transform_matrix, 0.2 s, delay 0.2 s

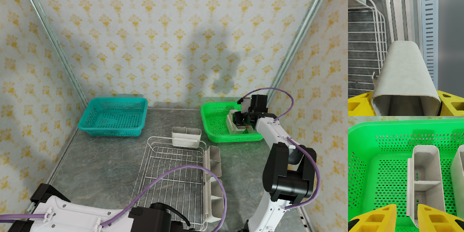R 515 -346 173, 72 9 -69, 9 -99 -3, 21. L -22 -32 203, 9 -14 -99, -99 8 -10, 52. Camera -100 -41 810, 70 2 -72, 3 -100 0
right matrix: 0.688 0.094 0.720 0.515 0.040 -0.995 0.092 -0.346 0.725 -0.034 -0.688 0.173; gripper: 0.021
left matrix: -0.095 -0.991 0.091 -0.022 -0.987 0.082 -0.137 -0.032 0.128 -0.103 -0.986 0.203; gripper: 0.052

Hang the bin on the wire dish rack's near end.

right matrix: 0.718 0.081 0.691 0.516 0.011 -0.994 0.104 -0.350 0.696 -0.067 -0.715 0.153
left matrix: -0.185 -0.972 0.145 -0.030 -0.983 0.183 -0.026 -0.035 -0.001 -0.148 -0.989 0.169; gripper: 0.011
